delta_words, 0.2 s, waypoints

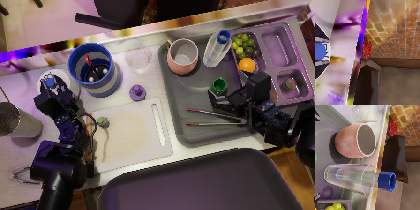R 190 718 234, -45 51 73, 85 0 52, 102. L -323 745 237, -50 28 82, 85 0 52, 28. Camera 821, 0 98 22, 100 0 0

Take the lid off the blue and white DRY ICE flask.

R right 0 tipaway 0 close 1 L right 1 down 12 away 1 close 20
